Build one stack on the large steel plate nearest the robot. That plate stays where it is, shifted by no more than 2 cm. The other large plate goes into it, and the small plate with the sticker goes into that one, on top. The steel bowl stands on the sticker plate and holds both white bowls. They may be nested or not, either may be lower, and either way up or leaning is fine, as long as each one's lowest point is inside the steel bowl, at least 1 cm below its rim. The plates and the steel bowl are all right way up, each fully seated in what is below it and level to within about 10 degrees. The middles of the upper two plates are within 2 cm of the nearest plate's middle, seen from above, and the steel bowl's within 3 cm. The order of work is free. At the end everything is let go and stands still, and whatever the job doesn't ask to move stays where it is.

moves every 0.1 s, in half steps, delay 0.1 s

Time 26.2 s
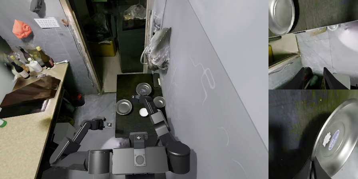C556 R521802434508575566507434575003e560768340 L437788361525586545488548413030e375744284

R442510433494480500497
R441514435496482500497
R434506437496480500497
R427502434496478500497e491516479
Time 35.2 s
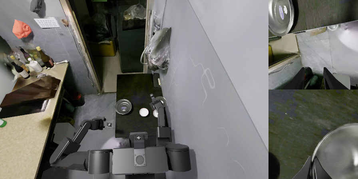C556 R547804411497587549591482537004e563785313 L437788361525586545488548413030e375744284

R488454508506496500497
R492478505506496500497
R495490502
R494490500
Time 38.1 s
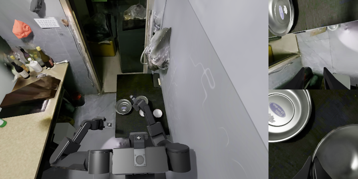C556 R500794401480591536570487571004e554780324 L437788361525586545488548413030e375744284

R455500496500488496497
R453508493497488497497
R430506488496482499497e484476532
R440498490497488501497e494476534
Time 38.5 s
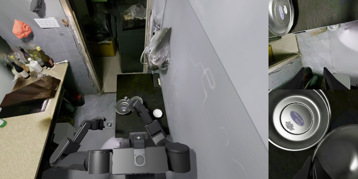C556 R490795399477592533562487577004e553778329 L437788361525586545488548413030e375744284

R447496493501488498497
R438504489498484499497
R423506484496482499497
R438498488497488501497e485472535
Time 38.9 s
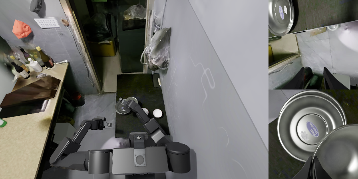C556 R479795397475592531554487583004e550774333 L437788361525586545488548413030e375744284

R446512490499488502497e496472535
R460536498502486494497
R464548493498490495497
R473548492497494497497
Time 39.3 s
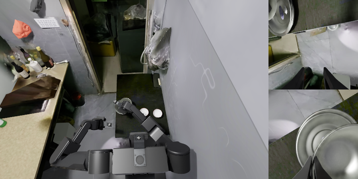C556 R468798394470591529546488588004e547770338 L437788361525586545488548413030e375744284

R480542497e494486515
R493532497497500497514e501486515
R504516501498498495512
R508502512499502497509
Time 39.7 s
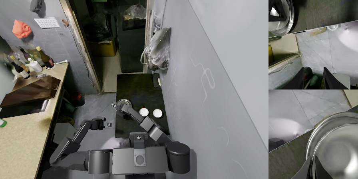C556 R463805392470591527543488590010e546769339 L437788361525586545488548413030e375744284

R508502512
R505502508
R506504507
R509484499
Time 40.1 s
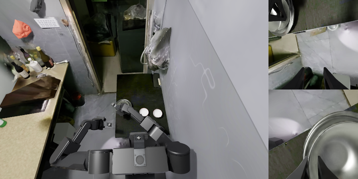C556 R464805393471592527543488589014e546768340 L437788361525586545488548413030e375744284

R513468494
R510436495503502503513
R505414493504502506514e522482521
R496418494504498506508e520472531
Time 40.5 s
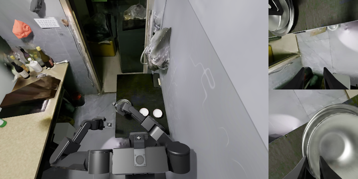C556 R467799391473593524545490589023e548768340 L437788361525586545488548413030e375744284

R502430505509494499500
R494464498
R492488493
R496496494
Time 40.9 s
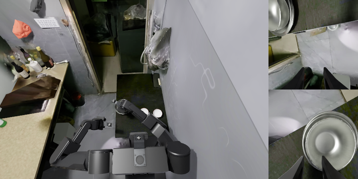C556 R468789392472592527544488589027e550764344 L437788361525586545488548413030e375744284

R496496494
R496496494
R496496494
R495498496
R497500497
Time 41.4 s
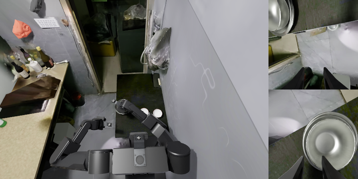C556 R467788392471592527544488589027e550764344 L437788361525586545488548413030e375744284

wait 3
R501502496501504503500e502512490
R512512492504512512500e510538461
R534526483507524522500e519574420
R567540476505538526500e529598378
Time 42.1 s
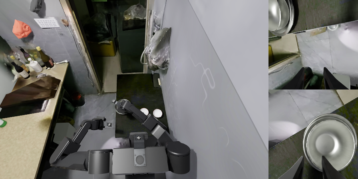C556 R468789391467589531549488586027e551769339 L437788361525586545488548413030e375744284

R607544478510550525500e537598351
R637540477513558522500e540588336
R661538469515560512500e538568331
R665530464514556503500e532548341
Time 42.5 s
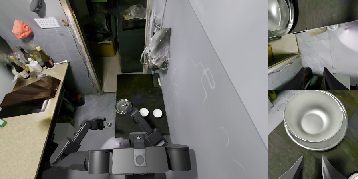C556 R489797386469580551578491562027e557786312 L437788361525586545488548413030e375744284

R644518462511544498500e525528371
R597506475510528497500e518512419
R546498492505512498500e510504467
R519498501
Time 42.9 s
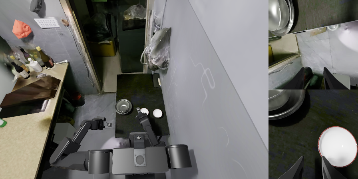C556 R511801380482577562591488540027e561792289 L437788361525586545488548413030e375744284

R511500504
R513502505
R511502504
R513502505
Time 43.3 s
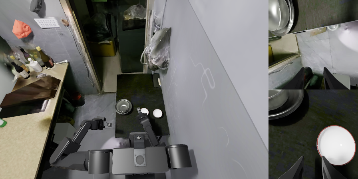C556 R512801380483576562591488540027e561792288 L437788361525586545488548413030e375744284

R509502504
R506502502
R504502501
hold
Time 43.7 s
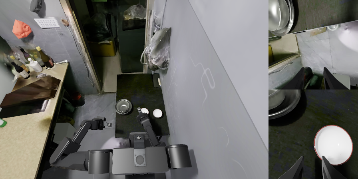C556 R513801380484576563591487539027e561792288 L437788361525586545488548413030e375744284

hold
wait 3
R499508515500502500514
R497516531500502500514
R495532543500500500508
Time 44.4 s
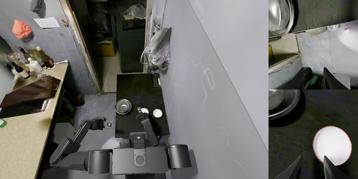C556 R513802382484576563591487538036e561792289 L437788361525586545488548413030e375744284

R492540544e510492542
R495546526e514494531
R495546513
R487532500
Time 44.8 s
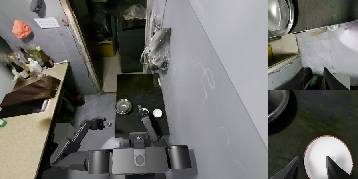C556 R515808390486575565592485536040e563791295 L437788361525586545488548413030e375744284

R484522496495498502500
R484508496497498503460
R484506496497498503460e505498510
R484502496499498504475e505498510
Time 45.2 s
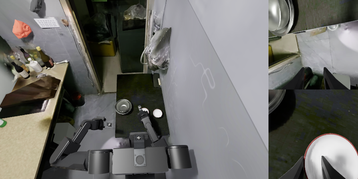C556 R514811390486576564592486536015e563791295 L437788361525586545488548413030e375744284

R488502498498496499495
R490504498497498501495
R490502498499498502495
R491496496
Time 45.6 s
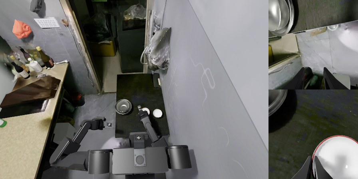C556 R514811390486576564592486537005e564791296 L437788361525586545488548413030e375744284

R494490498
R494470498
R494452498
R490430503
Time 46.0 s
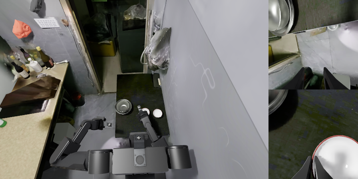C556 R514810389487578561592486537005e564791297 L437788361525586545488548413030e375744284

R488416508507498505495e506492530
R488422508509498505495e508492531
R493438508510498502495
R497464501
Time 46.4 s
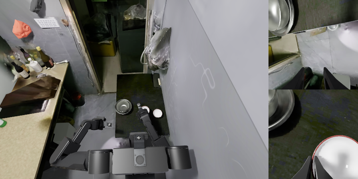C556 R513800389486577562592487538005e564790300 L437788361525586545488548413030e375744284

R495478502
R497482503
R497484503
R497484503
R497484503
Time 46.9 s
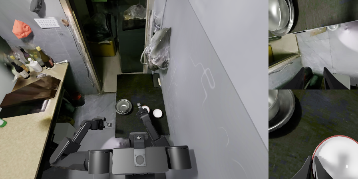C556 R513798389485577562592487538005e565790301 L437788361525586545488548413030e375744284

R497486503
R499490502
R499496502
hold
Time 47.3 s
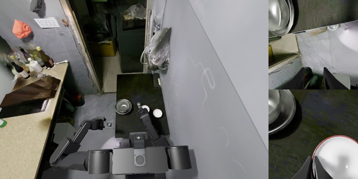C556 R512796389485576563592487538005e564789301 L437788361525586545488548413030e375744284

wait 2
R480498503498496499495
R459494508498492499495
R434492516497488501495
R422498515496484500495
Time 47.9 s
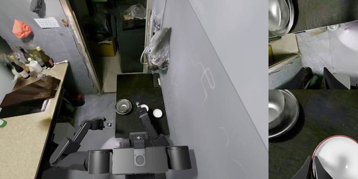C556 R508794390483576563591486540005e563789304 L437788361525586545488548413030e375744284

R432504511494486500495e477486545
R434504510494488500495e482482547
R429504512494484500495
R427504511493484502495
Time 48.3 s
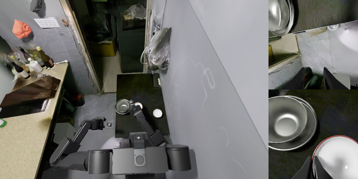C556 R495792393478576561586486549005e557786313 L437788361525586545488548413030e375744284

R423502512493486502495
R421502511494486500495e468472552
R424502510494484500495e474468557
R429508514494484498495
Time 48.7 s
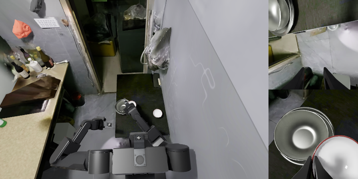C556 R481790396472577557581488557005e551782322 L437788361525586545488548413030e375744284

R427516513492486499495
R425522506492486499495
R443544504494488500495e481476533
R461570502494492500495e495480526
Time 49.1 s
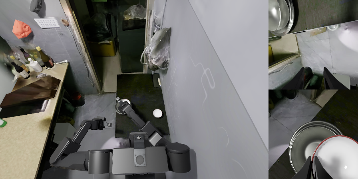C556 R467791399466578553575489565005e545776329 L437788361525586545488548413030e375744284

R489566500494496493495
R507564498491500495495
R505554498494500498495
R507542494494502498514e512494509
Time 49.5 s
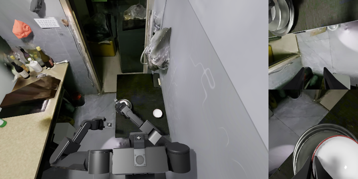C556 R463799401465578552573488567005e544774333 L437788361525586545488548413030e375744284

R507532492493502497509e514492514
R511516500497498497507
R511510506
R516502491
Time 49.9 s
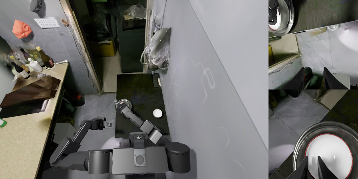C556 R463801400465578551573489568014e545773334 L437788361525586545488548413030e375744284

R520488480
R519458477497500501514e531496509
R514438475499500502514e528490517
R508440484502498501508
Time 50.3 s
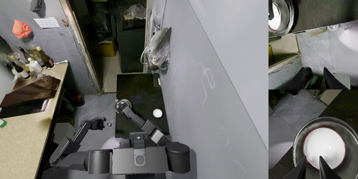C556 R466797397467581549574489567023e548773335 L437788361525586545488548413030e375744284

R501442496
R500474496
R501494498e508494507
R503506497e507496505
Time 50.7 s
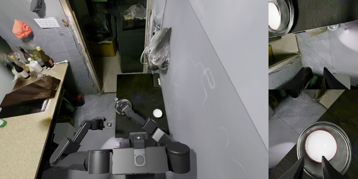C556 R466787396466579551573489567027e550771338 L437788361525586545488548413030e375744284

R504506500
R505508498
R505510498
R503508497
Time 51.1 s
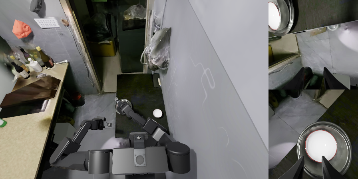C556 R466787396466579551573489567027e550770338 L437788361525586545488548413030e375744284

R503506499
R501506498
R501506498
R501504498
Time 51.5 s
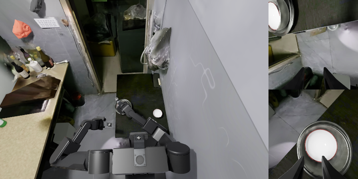C556 R467788396466580550573489567027e551771337 L437788361525586545488548413030e375744284

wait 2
R510502502499504502500e504508491
R535502503502516507500e509530465
R578510504501534513500e516560423
R628520501500550517500e522580384
R679532495501564515500e526582358
R720540478502572507500e528572342
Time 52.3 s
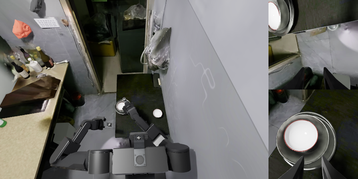C556 R485791397475576560589494546027e554781322 L437788361525586545488548413030e375744284

R742544454501576498500e524556338
R732540435498570493500e518538351
R691528431498556489500e511522380
R623512450499536491500e507510424
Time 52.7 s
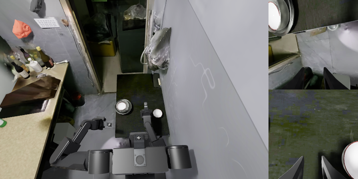C556 R530800388509577564599490499027e558791294 L437788361525586545488548413030e375744284

R552498477501514496500e502504467
R517492496503504497500
R509492499
R509496499
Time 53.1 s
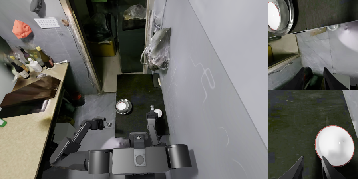C556 R540801384516577562599488489027e559792286 L437788361525586545488548413030e375744284

R509496499
R509496499
R507498498
R503500497
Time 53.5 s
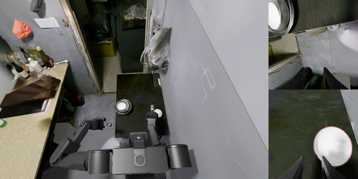C556 R541801384517576563598487488027e559793286 L437788361525586545488548413030e375744284

hold
hold
hold
hold
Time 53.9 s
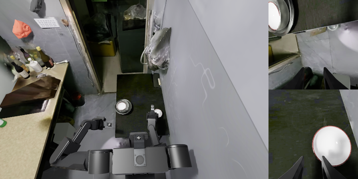C556 R541801383518576562598487488027e559793286 L437788361525586545488548413030e375744284

R505508515499502502514
R510518530499502502514
R509534538497500501508
R507542543e526494540
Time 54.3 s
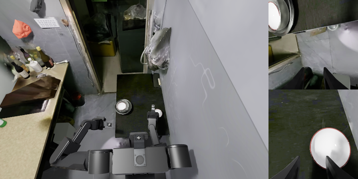C556 R542803386518575563598487487040e559792286 L437788361525586545488548413030e375744284

R510544530e531494531
R512540519
R492530510
R489518507
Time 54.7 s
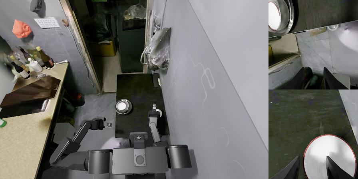C556 R546809390520575563598486486040e563792290 L437788361525586545488548413030e375744284

R487508506499498502460
R487504506499498502460e510498514
R488504504499498504475e511498515
R491504507497496501495
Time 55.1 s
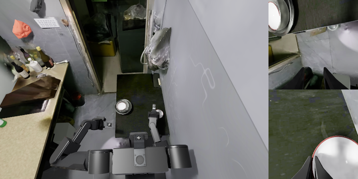C556 R545811390519576563598487485005e563792290 L437788361525586545488548413030e375744284

R495504507
R496504505
R495502502
R496496500
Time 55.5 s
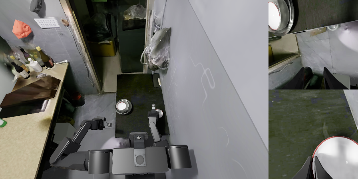C556 R545811391518576562598488486005e564791291 L437788361525586545488548413030e375744284

R496490500
R497470501
R499450502
R500430504507500498496
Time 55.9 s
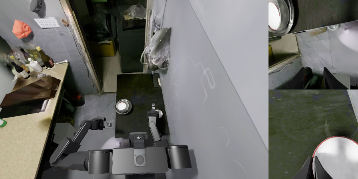C556 R544810390518579559598488487005e564791293 L437788361525586545488548413030e375744284

R500414511511500498496
R500420513511500500496e511494528
R500436511509500499496e511494523
R504458508509500499496
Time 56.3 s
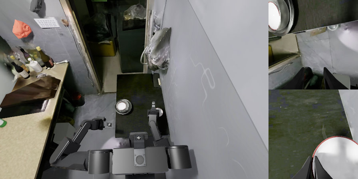C556 R543800390518579559598488487005e565791295 L437788361525586545488548413030e375744284

R502472505507500498496
R501482503
R501482503
R503482503506502500496
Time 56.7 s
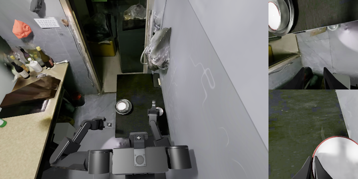C556 R544798390518578560598488487005e566790297 L437788361525586545488548413030e375744284

R503482503506502500496
R501486503
R501490503
R501494503
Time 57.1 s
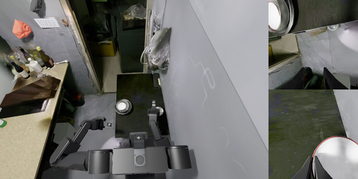C556 R544797391518577561598487487005e566790297 L437788361525586545488548413030e375744284

hold
hold
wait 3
R473498503500492500496
R449496504497484501496
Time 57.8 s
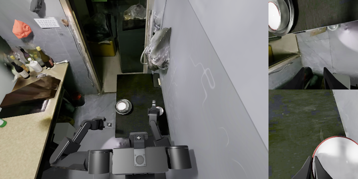C556 R544796391518576562598488487005e566790297 L437788361525586545488548413030e375744284

R427496507497476501496
R414498506497474503496
R414504502494474504496
R416506503494474504496
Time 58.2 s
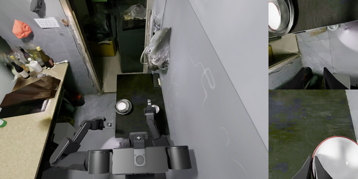C556 R532793393509576565599487501005e563790301 L437788361525586545488548413030e375744284

R418508503494476504496
R415508504494474504496
R437508502495482502496e495492526
R442508502496484500496e497490531
